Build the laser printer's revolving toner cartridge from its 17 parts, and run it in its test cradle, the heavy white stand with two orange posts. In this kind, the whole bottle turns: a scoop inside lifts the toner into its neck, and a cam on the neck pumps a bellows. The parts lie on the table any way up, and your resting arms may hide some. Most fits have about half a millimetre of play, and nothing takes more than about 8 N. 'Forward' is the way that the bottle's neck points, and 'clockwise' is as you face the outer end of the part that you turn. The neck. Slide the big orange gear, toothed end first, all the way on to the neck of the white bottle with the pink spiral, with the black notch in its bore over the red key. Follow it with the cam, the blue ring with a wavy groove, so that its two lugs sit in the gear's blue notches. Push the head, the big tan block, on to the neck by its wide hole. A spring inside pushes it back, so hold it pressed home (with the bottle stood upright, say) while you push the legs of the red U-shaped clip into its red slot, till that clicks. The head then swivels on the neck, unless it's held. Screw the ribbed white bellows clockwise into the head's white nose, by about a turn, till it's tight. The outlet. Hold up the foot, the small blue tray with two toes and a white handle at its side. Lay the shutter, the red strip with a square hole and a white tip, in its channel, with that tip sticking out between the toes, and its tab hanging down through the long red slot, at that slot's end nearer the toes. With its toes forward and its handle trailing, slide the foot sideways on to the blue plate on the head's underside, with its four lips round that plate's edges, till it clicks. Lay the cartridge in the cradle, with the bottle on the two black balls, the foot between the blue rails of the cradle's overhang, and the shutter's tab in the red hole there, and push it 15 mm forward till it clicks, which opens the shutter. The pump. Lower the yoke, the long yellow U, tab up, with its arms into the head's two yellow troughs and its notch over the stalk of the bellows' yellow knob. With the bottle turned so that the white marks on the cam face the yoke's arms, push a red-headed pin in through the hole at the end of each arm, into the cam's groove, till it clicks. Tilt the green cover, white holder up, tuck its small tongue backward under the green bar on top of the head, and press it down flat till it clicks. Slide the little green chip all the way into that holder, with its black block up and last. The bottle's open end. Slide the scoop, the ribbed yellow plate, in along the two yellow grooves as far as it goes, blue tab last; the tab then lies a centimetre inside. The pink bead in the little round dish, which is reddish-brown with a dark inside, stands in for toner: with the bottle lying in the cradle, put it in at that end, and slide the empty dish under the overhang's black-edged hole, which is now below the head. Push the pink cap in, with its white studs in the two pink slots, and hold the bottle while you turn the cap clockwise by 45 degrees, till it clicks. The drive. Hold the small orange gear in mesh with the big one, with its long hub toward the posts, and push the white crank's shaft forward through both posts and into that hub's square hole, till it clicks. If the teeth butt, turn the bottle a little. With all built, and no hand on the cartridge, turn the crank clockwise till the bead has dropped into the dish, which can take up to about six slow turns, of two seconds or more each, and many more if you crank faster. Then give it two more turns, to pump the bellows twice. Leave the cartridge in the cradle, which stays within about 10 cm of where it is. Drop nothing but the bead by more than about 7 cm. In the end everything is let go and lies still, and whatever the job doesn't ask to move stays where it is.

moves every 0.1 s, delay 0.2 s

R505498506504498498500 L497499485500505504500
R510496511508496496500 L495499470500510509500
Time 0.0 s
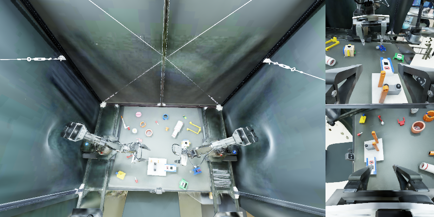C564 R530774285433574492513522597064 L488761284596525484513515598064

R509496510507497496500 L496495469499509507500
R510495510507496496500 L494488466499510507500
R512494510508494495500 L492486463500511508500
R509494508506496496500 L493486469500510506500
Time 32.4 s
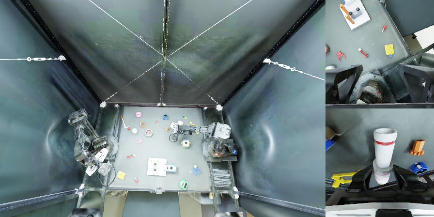C564 R545809348504596527414490550052 L426731265532594486551496586064

R488466486485504495490
R486472480481504495490
R484479476479503496490
R483483474478501497490
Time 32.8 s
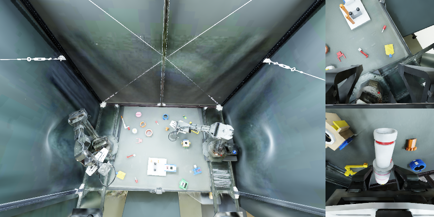C564 R545798344512598514415503553052 L426731265532594486551496586064

R481485474478499499490
R480486474478498500490
R479487473478497502490
R479487474477497503490
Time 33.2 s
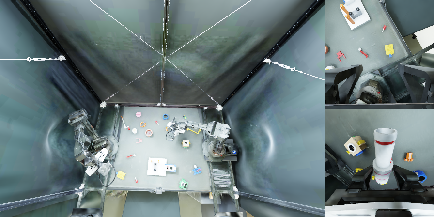C564 R540794335518598488416521551052 L426731265532594486551496586064

R478487475477496504490
R478487476478496505490
R477487477478495506490
R477487478478495507490
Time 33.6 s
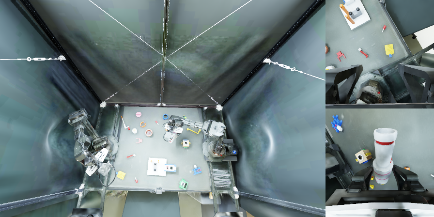C564 R535791325518591463414533540052 L426731265532594486551496586064

R476488480478495508490
R476488482478495508490
R476488484478495510490
R477488484478496511490
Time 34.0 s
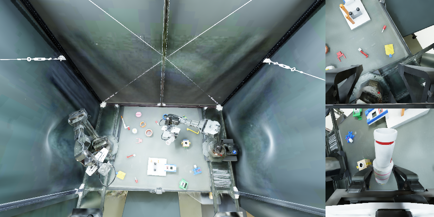C564 R528788317516580442410536525052 L426731265532594486551496586064

R477489486479496512490
R477489488479497512490
R477491489480497513490
R477492491480498514490
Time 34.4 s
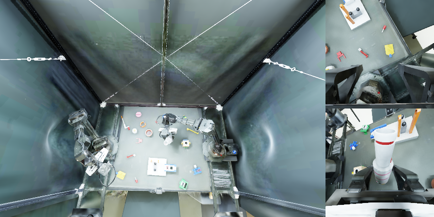C564 R522786311512564424406532512052 L426731265532594486551496586064

R478494493480498515490
R478496495480499515490
R479499496482500516490
R481500498484501515490
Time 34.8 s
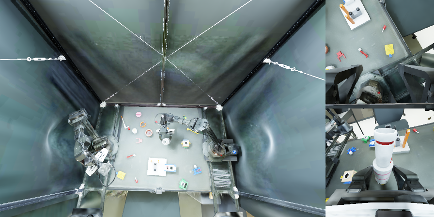C564 R516786308507545411402520502052 L426731265532594486551496586064

R485499498488501512490
R489499500492501509490
R492499501496501506490
R494499501498500505490
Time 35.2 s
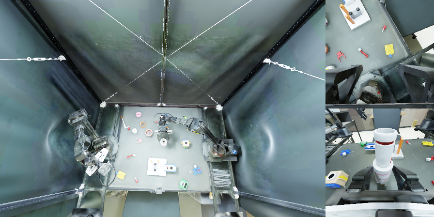C564 R511789307502530405400508501052 L426731265532594486551496586064

R494498502498500505490
R494499501498500505490
R494499501498501505490
R494496501499501505490
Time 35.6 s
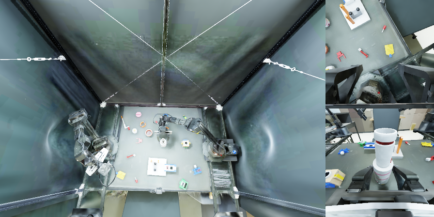C564 R511791307501528404400507501052 L426731265532594486551496586064

R495493502499500504490
R495492502499500504490
R495491502499500504490
R496490501500500504490
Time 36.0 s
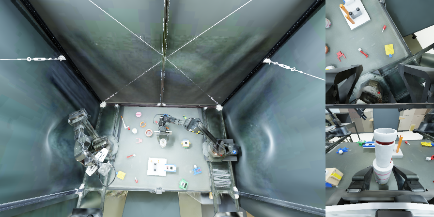C564 R510793307501527404400506501052 L426731265532594486551496586064

R496490502500500504490
R496490502500500504490
R496490502500500504490
R496490502500500504490
R496490502500500504490
R496490502500500504490
R496490502500500504490
R496490501500500503490
R497492501
R497492501
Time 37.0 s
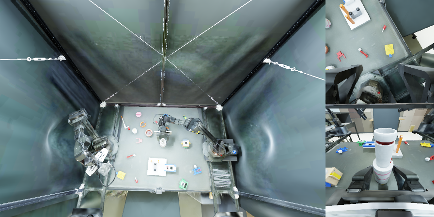C564 R510793308500526404400504501052 L426731265532594486551496586064

R497492500
R498493500
R498493500
R498493500
R498493500
R498493500
R498493500
R498494500
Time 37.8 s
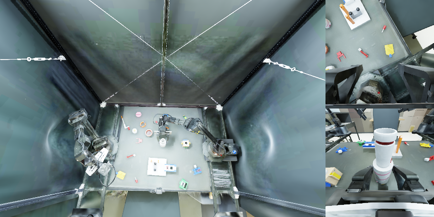C564 R510793308500526403400504501052 L426731265532594486551496586064

R498496500
R499498500
hold
hold
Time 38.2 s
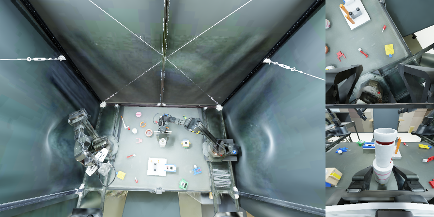C564 R509791308500526404400502501052 L426731265532594486551496586064

R500502500
R500505500
R500506500
R500510500
R500513500
R500514499
R501513499
R501510499
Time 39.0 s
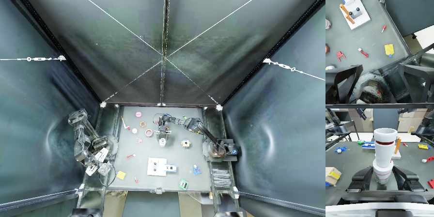C564 R509792308500527404400501501052 L426731265532594486551496586064

R501509500
R501509499
R502509499
R502509499
R502509499
R502509499
R502509499
R501507499
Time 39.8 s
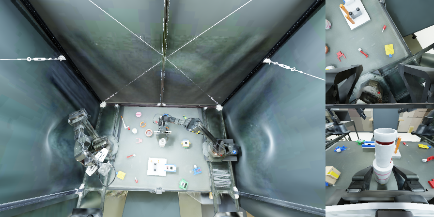C564 R509793308500527404400501501052 L426731265532594486551496586064

R501504499
R501503500
R501503500
R501503500
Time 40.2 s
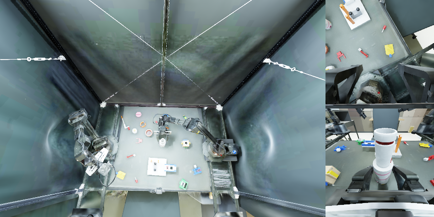C564 R509794308500526404400502501052 L426731265532594486551496586064

R501503500
R501503500
R500502499
R500500500
R500500500
hold
hold
R500500500500500500514
R500501500500500500512
R500500500500500500509
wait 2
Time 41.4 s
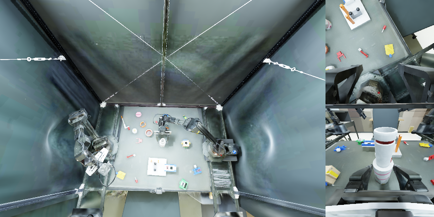C564 R509794308500526404400502501062 L426731265532594486551496586064

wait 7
R500496513
R500492526
R501483533501502496500
R502474534502504492500
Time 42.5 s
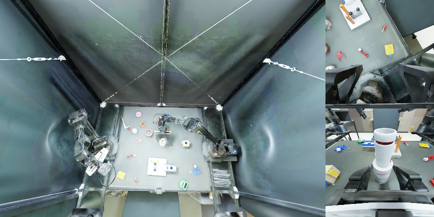C564 R509794309500526404400501500062 L426731265532594486551496586064

R501476523503506487500
R499478514505507484500
R498481508505507483500
R497485507506508483500
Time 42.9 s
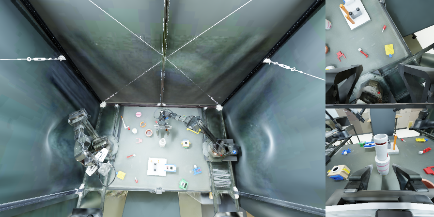C564 R509789319498528404401515506062 L426731265532594486551496586064

R496488507506509483500
R496490506506510483500
R496491506506510483500
R497492507506510483500
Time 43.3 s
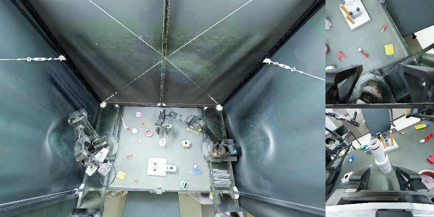C564 R508787321497534406409538517062 L426731265532594486551496586064

R497493507505511484500
R497493507505511484500
R497494506505512483500
R497496506504512483500
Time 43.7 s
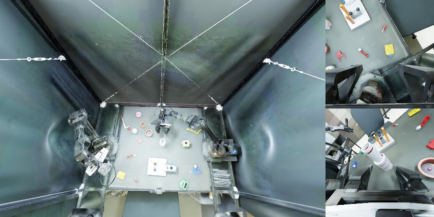C564 R506787323493540409423556531062 L426731265532594486551496586064

R498496506504512483500
R498497506504512484500
R497496506504513484500
R497497505504513484500
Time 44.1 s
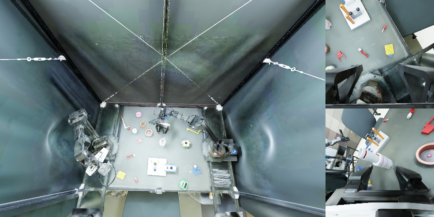C564 R505788326490546412444570543062 L426731265532594486551496586064

R497497505504514484500
R497497505504514485500
R497497506503514485500
R496497506503514485500
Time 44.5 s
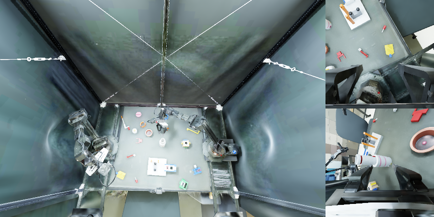C564 R504790328487552416469578554062 L426731265532594486551496586064

R496497506503514485500
R496497506503514486500
R496497506503515486500
R495497506503515486500
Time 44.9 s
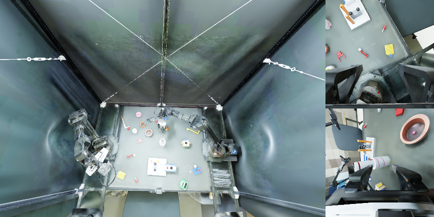C564 R503792330484557420496581559062 L426731265532594486551496586064

R495497506503515486500
R495497507503516487500
R494496507503516488500
R494497506503516488500
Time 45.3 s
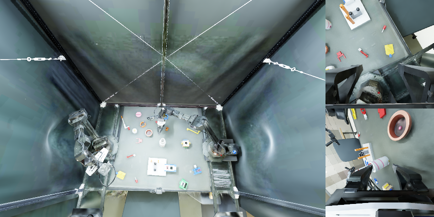C564 R502793333481563424524578558062 L426731265532594486551496586064

R495497506502516488500
R495497505502516488500
R496496503502510493500
R498495501501504498500
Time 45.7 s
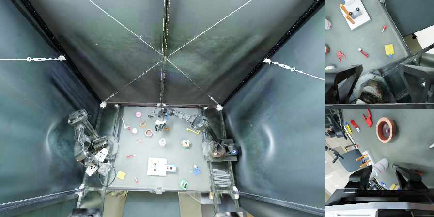C564 R501795337477568430549570552062 L426731265532594486551496586064

R499495499
R499494498
R499494498
R499494498
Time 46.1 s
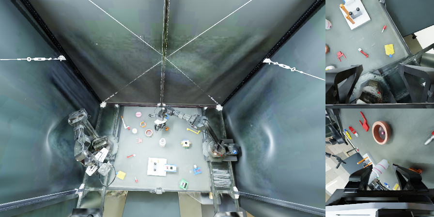C564 R501795338476569432555567549062 L426731265532594486551496586064

R499494498
R499494498
R499496498
R499497498
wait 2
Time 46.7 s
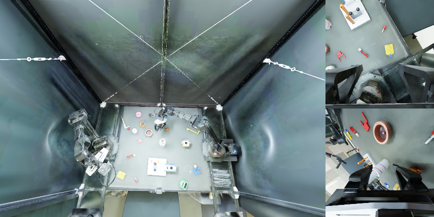C564 R501794338476569432555567549062 L426731265532594486551496586064

hold
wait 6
R498502503501506495500
R496503505501513491500
R494504507501517488500
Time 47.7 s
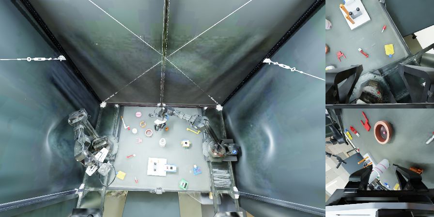C564 R500794337476569432556567549062 L426731265532594486551496586064

R494503508501517488500
R494503509501517489500
R493503509501518489500
R492502509501518490500
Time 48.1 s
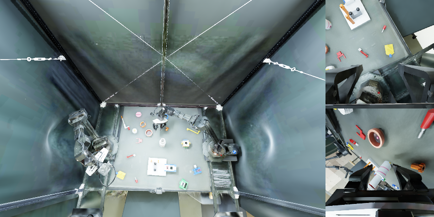C564 R500795340473573437574557535062 L426731265532594486551496586064

R493503509501518490500
R492502510501519490500
R492502510501519490500
R492503510501519491500
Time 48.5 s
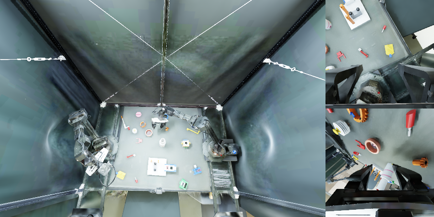C564 R498796342469577444587546515062 L426731265532594486551496586064

R492502511501519491500
R491502511501519492500
R491501511501519492500
R490500512500519493500
